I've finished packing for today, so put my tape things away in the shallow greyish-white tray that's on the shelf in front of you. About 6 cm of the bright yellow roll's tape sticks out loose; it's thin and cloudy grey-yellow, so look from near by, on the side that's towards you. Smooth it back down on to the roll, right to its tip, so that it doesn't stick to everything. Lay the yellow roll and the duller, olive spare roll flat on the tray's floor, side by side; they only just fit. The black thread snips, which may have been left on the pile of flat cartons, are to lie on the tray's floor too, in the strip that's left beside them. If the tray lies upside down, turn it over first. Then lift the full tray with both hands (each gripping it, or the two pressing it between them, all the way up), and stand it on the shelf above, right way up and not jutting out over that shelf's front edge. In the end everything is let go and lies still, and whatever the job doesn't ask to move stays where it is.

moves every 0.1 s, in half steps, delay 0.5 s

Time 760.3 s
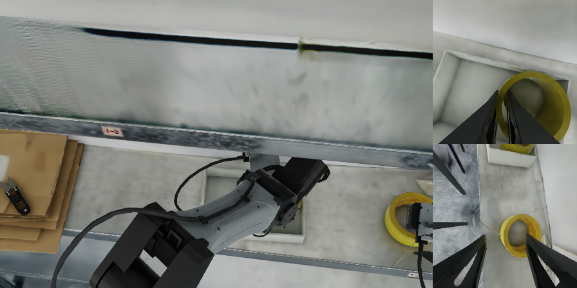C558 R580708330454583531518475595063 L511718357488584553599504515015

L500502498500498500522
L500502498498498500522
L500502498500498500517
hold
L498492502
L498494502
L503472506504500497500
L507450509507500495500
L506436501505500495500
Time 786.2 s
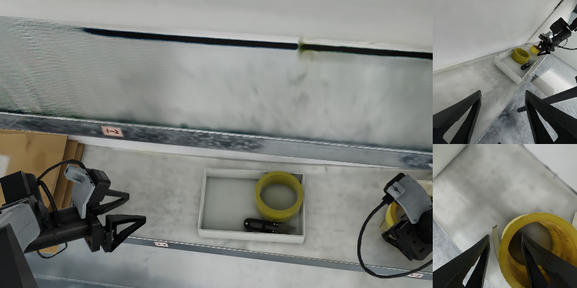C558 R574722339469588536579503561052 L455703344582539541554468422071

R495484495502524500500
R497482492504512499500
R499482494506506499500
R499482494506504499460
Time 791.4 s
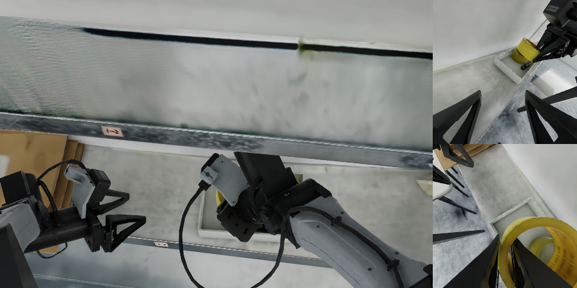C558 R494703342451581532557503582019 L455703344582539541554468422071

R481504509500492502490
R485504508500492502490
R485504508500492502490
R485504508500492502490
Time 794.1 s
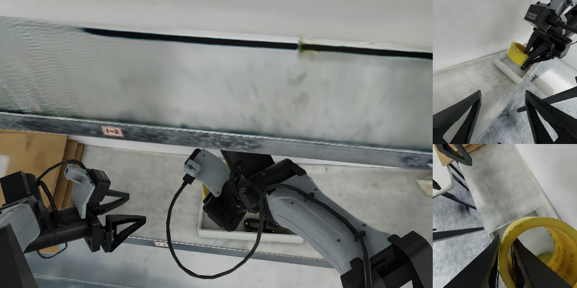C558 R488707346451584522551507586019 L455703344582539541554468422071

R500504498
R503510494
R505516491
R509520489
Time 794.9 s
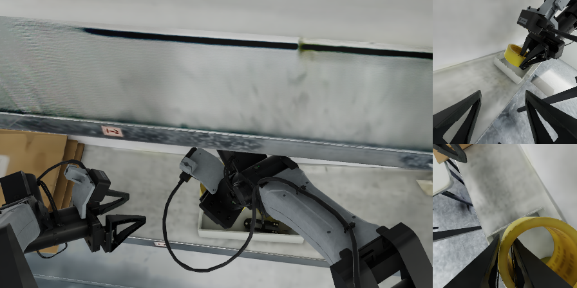C558 R486709347452586520551509585019 L455703344582539541554468422071

R518536485494502497490
R520528487496502497490
R522518487
R522514487496502499490
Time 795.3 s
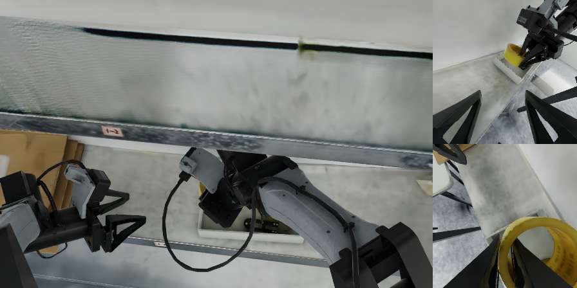C558 R486710347452585520551508586019 L455703344582539541554468422071

R524516487
R528518486
R527518488
R525518491
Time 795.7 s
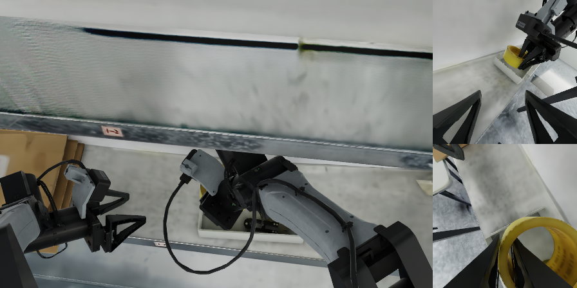C558 R486711347452585520551508586019 L455703344582539541554468422071

R523518491496502497490
R523520491496502497490
R523524491494504497490
R523524491494504497490
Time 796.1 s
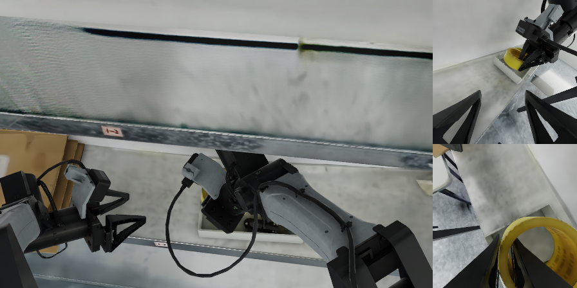C558 R487713346452586519551509586019 L455703344582539541554468422071

R523530491493504495490
R525536489493504495490
R525538489493504495490
R523534493492504489490
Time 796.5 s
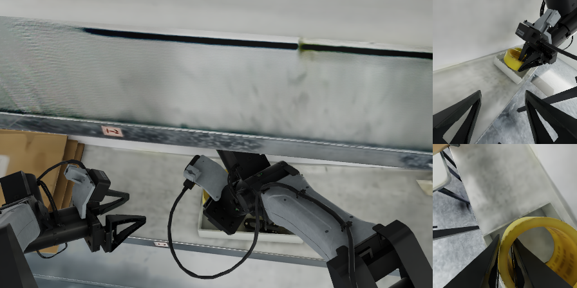C558 R488714346452585519550509586019 L455703344582539541554468422071

R520530497494502483490
R519528504495502478490
R514518516501504476490
R511516519501504480490
R508516517504502483490
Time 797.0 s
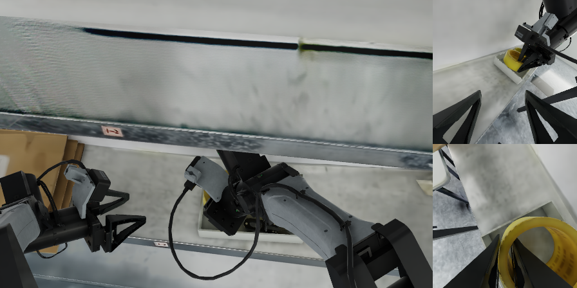C558 R488716346452586519550509586019 L455703344582539541554468422071

R508514517504502487490
R508518511503502490490
R505520509501502492490
R505522505501502492490
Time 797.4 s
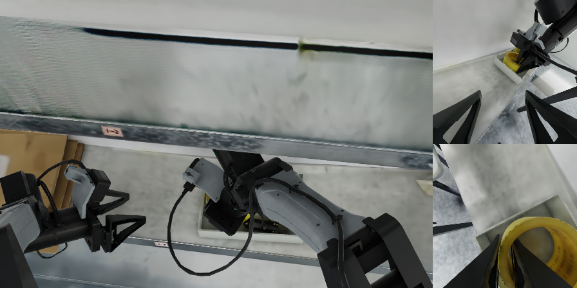C558 R489719346459590516551508586019 L455703344582539541554468422071

R507518505501502492490
R507512505501502494490
R509508505501502494490
R508508503
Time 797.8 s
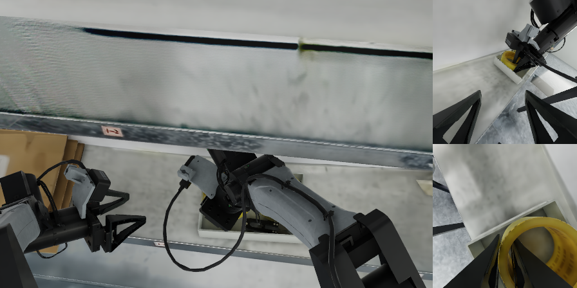C558 R488720349462591517551505586019 L455703344582539541554468422071

R510508503
R510508501
R510508501
R508506499
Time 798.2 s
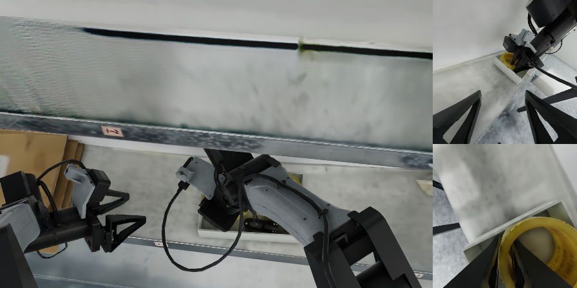C558 R488722349463591517551505586019 L455703344582539541554468422071

R508506499
R506506499
R506506499
R506506499
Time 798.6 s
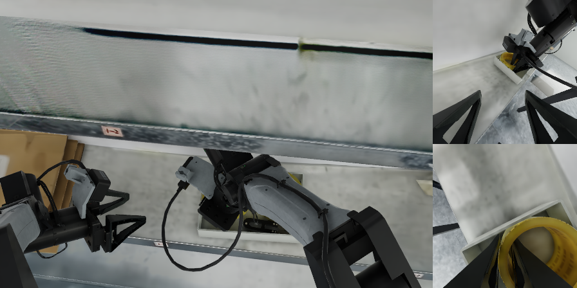C558 R488722350463591518551504586019 L455703344582539541554468422071

R506506499
R504506499
R504506499
R504506497
R504506497
R504506497
R504506497
R502504498
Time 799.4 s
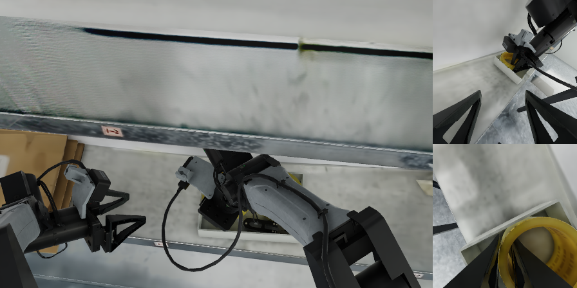C558 R488722350464592518551503586019 L455703344582539541554468422071

R502506498
R502504498
R502506498
R502504498
R502504498
R500500500
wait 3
R498500502502500500514
R498500502502500502514
R500500500500500500512
R496494499
R496492499
R496492499
R496478499501498504500
R498464498503498506500
R502452502511500507500
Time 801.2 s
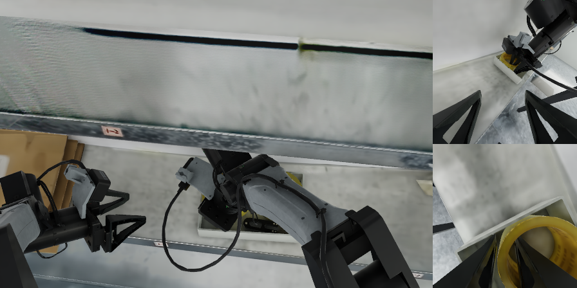C558 R488723350466592518552502586032 L455703344582539541554468422071

R504438501519500508500
R508418497527498508500 L517492524506494501500
R508396499534498512500 L534482546512490502500
R511390494531500518500 L566486526497492496500
R517398490525502525500 L585494499483494492500
R518410482520504528500 L589506486479494491500
R514430484511502525500 L563508490481494494500
R524436471508504527500 L559516490479494495500
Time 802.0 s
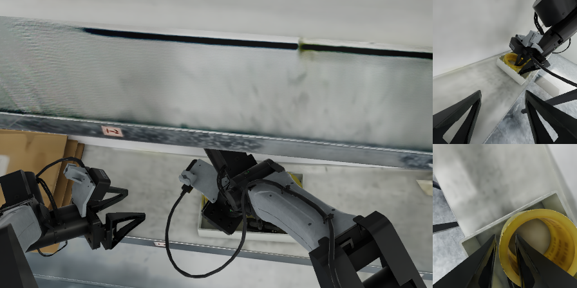C558 R490720349466591523552498585032 L455703347581538546556476421071

R534436455506506533500 L563522492484494498500
R546434439503508536500 L577530488484498498500
R527436460504504532500 L551528489482496498500
R525440460504504532540 L529538494482494498500
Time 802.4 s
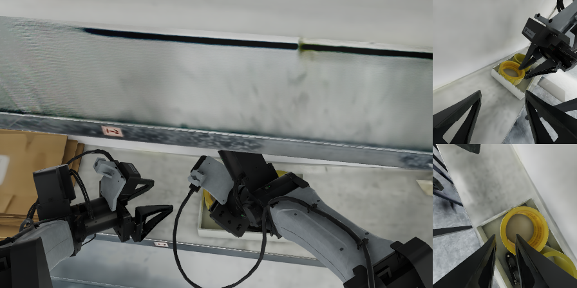C558 R493710347459585534553492584032 L468702349582535546555477420071

R532448451502504534540 L522548495486494500500
R546448439501504536518 L527556490488496502500
R550440451508506545500 L519542489488496502500
R553442459511504551500 L509526495490496501500
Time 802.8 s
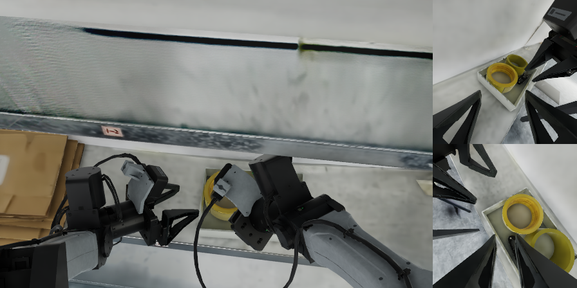C558 R501705340453580537558496581032 L479704347583536543553473420071

R556470480507506550500 L502512500496496503500
R552494499504504546500 L504510499
R543510508501502540500 L504510499
R538526513495502537500 L504510499
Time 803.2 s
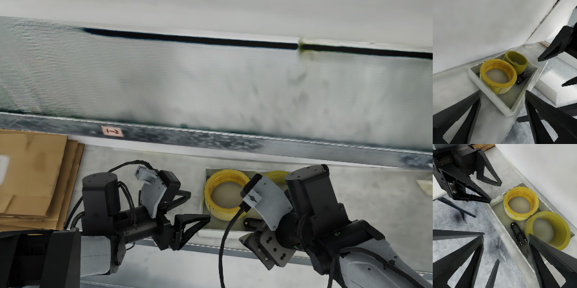C558 R509701333445573541562503578072 L483710346583537542553469421071

R530530514492502533500 L502510500
R526526515494502531500 L500506500
R519518510495500527500
R512510502497498523500
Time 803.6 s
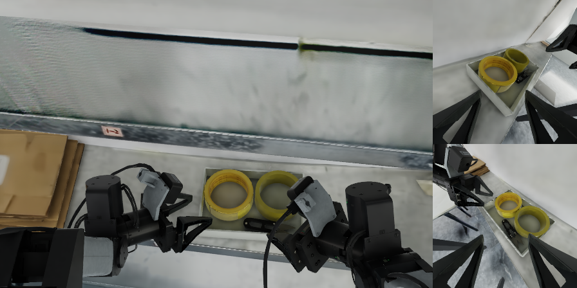C558 R521699334436557551568511573072 L484711346583538542554468422071

R500508500499498520500
R492506499500498518500
R489510495496498517500
R491508495496498515500
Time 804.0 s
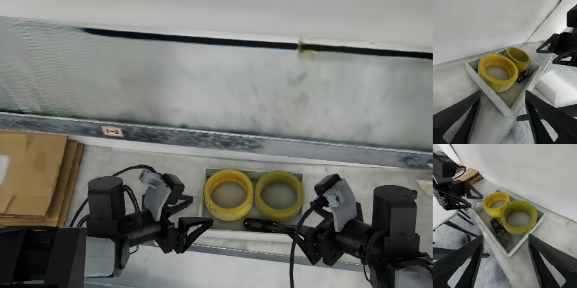C558 R529706339432549554570521568072 L484712346582539542555468423071

R491504495498498514500
R489502495500498514500
R491504495500498512500
R491504493498498512500
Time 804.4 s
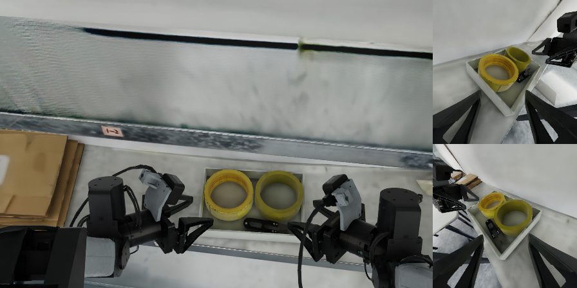C558 R530710341430544556569526567072 L484712346582539542555468423071

R491498493499496510500
R491492491499496508500
R491486491501496508500
R491486491503494506500
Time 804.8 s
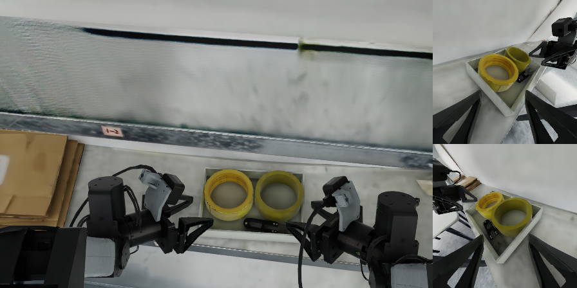C558 R530713343429542557569529566072 L484712346582539542555468423071

R493486491503494506500
R493486491503494506500
R493488493503496506500
R496488497
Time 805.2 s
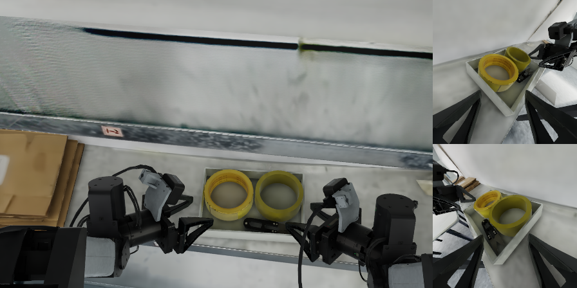C558 R529714343429541557570531565072 L484712346582539542555468423071

R498490498
R498492500
R500492500
R500492502
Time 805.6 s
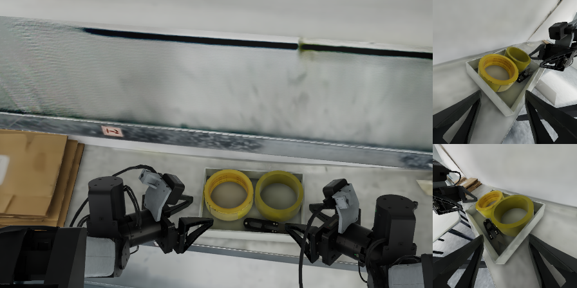C558 R529714342427540556568532566072 L484712346582539542555468423071

R500492502
R500494502
R500496502
hold
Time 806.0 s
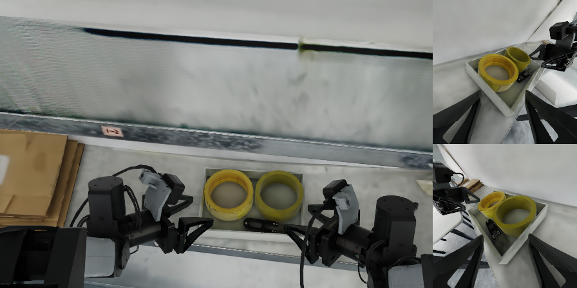C558 R528714341426539555567534566072 L484712346582539542555468423071

hold
hold
hold
R500508500 L506506497
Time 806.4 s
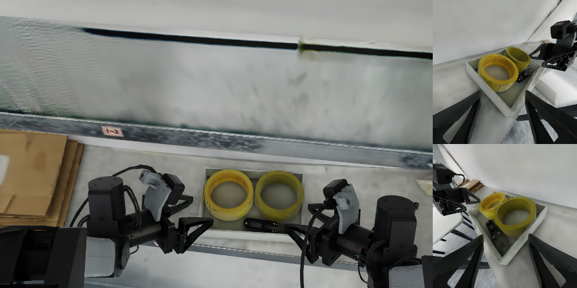C558 R528713342426538556567533566072 L484712346582539542555468423071

R500512500 L510512497
R500518500 L511518494
R502526498 L509520495494498499500
R499534496492500499500 L506518497494496501500
R495540495492500499500 L506520499494496501500
R493538495492500499500 L504520501496496501500
R495534495492500499500 L500516502496496501500
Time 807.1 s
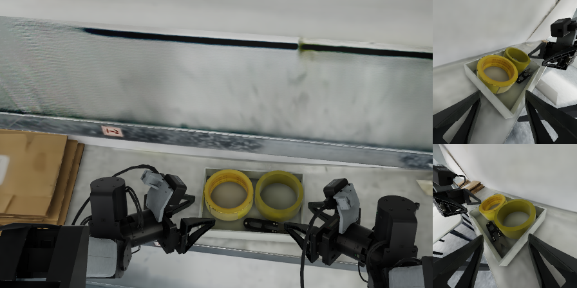C558 R528712342426536557567531567072 L485713346582538542554469422071

R495530495492500499500 L498510500494496503500
R497526496492502499500 L498506500496496503500
R497524496492502499500 L498504502
R497524496492502499500 L496502503
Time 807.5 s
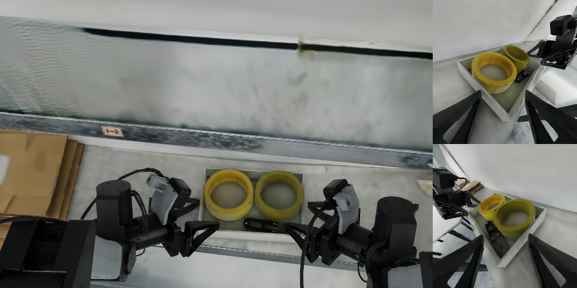C558 R528713342426536557567531568072 L487715345583537541553469421071

R499524496494502499500 L496502503
R500520498
R500514498
R500506500
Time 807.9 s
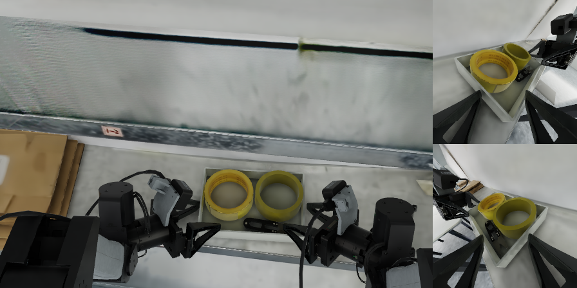C558 R528714342426536557567531568072 L487716345583538541554468422071

hold
hold
hold
R490498497500496500500 L509496495502504498500
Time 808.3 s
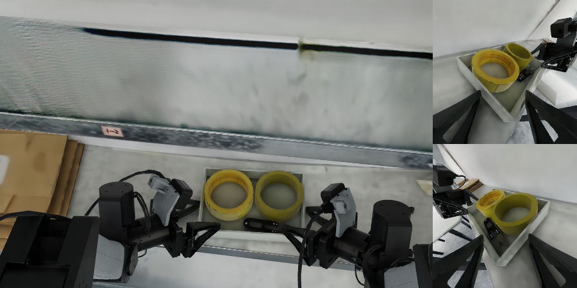C558 R528716342426538556567533566072 L487717346582539542555468423071

R479494495500492502500 L519496489501506496500
R466488486501486506500 L532492482501512492500
R459484481503480508500 L539488475501518490500
R448480475504474512500 L548484465500526486500
R437474466504468514500 L556480454500534484500
R436454476510466515500 L558460464508534483500
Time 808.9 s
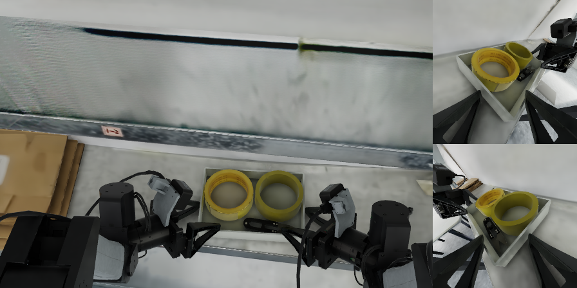C558 R527717341426538556567533566072 L487717345582539542555467423072

R435434484518464514500 L559442476516536482500
R436418472518464514500 L558426464514536482500
R434402462518464514500 L556412452514536482500
R437380448520464515500 L555390440516538482500
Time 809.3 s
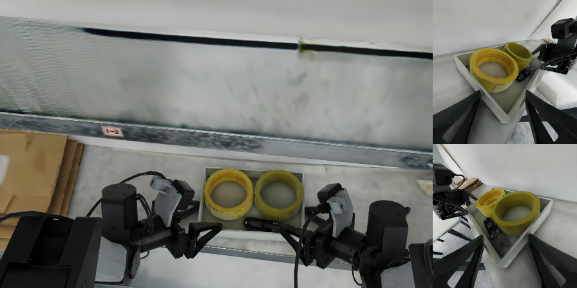C558 R527717342427538557568532566072 L488717345581539543556467424072

R439374433518462516500 L555382428515538480500
R446368412514464514500 L554376406515540480500
R452360397514466514500 L554368392514540482500
R450384416518466514500 L553392412516540482500
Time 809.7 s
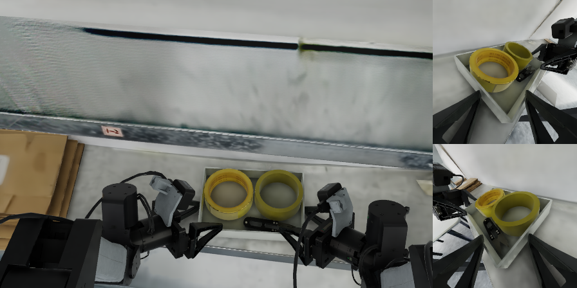C558 R527716342428539557569532565072 L488716345581540543557467424072

R453382418520466515500 L553378416522538481500
R455386401512466515500 L552374406516538482500
R454400413512466515500 L552386418518538482500
R454376415520466515500 L549376415521538479500
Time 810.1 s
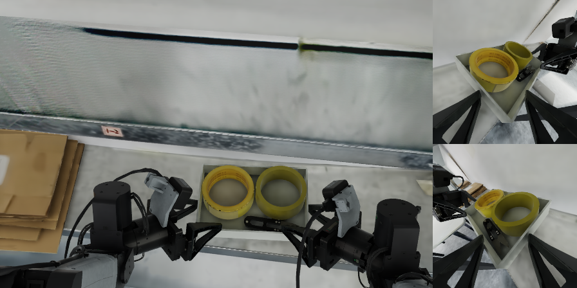C558 R527703336428538558569532565072 L488703339581540543556467424072

R457372403516466514500 L547380397512540482500
R455378419520466513500 L545388413516538482500
R455358417528466514500 L543366416524538481500
R454358399522466513500 L543366401518538482500
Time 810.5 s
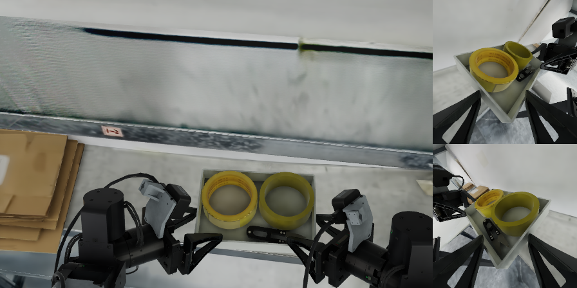C558 R527690327429537560570530565072 L489690330581539543556469423072

R454378409522466515500 L541382412520536481500
R455366407526466515500 L539368410525536478500
R457368389518466516500 L536370394518536482500
R457390403516466514500 L536388406516536482500
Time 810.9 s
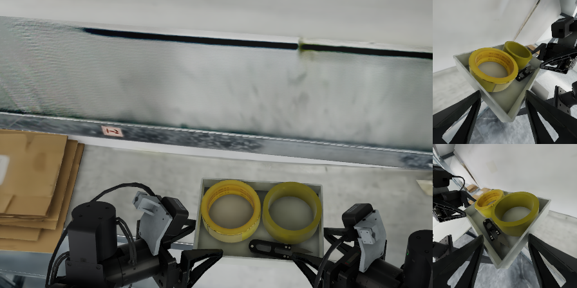C558 R528681317429538560571531564072 L489681320582539542555468422072

R457372405522466515500 L534368409521536479500
R460372394516466514500 L533366397516536482500
R459394407516466514500 L532386409516536482500
R459376423518466516500 L533368427518534482500
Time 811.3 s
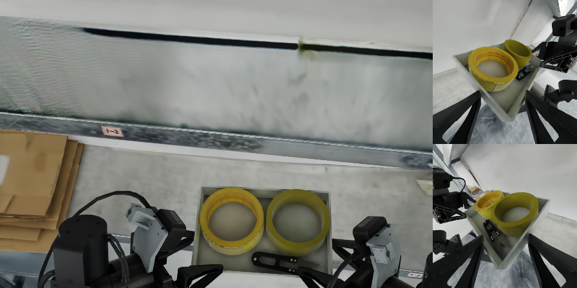C558 R528671307431538561572530563072 L490672310583539541554468422072

R459374431508464515500 L533364433508534483500
R460348439508464515500 L533340441508534483500
R457336447512464515500 L532328449512534482500
R457334451512464515500 L530328454512534482500
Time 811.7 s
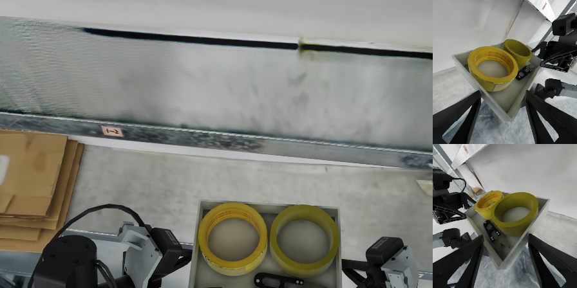C558 R528659297431536563573529562072 L490661301583538541553470421072

R457338451510464515500 L530330456512534482500
R457338451510464515500 L530332456510536483500
R459340451510464515500 L530332456510536485500
R459342453510466513500 L531334458512536484500
